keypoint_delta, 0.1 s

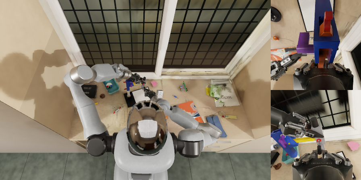R 59 1088 646, -36 51 78, 92 35 20, 12. L 56 1074 707, 69 71 14, -20 0 98, 25. Camera 1309, -2 86 50, 100 2 0

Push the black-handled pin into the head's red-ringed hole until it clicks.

R500502503511504503489495499 L499500500506500476496500525
